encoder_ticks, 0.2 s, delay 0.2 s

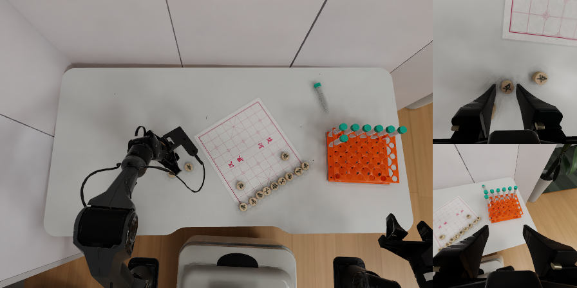R joints -19 24 -34 2 56 -2, 164 -351 272, 72 -17 -67, -24 -97 -2, 67. L joints -3 122 -66 -18 36 64, 380 241 25, 11 -16 -98, -80 -60 1, 39. Camera 210 92 938, 22 0 -98, -1 -100 0
1828,2327,1655,2074,2681,2020,67,2019,3432,1295,1848,2452,2781,39

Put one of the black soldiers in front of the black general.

1828,2327,1655,2074,2681,2020,68,2017,3448,1303,1842,2432,2789,39
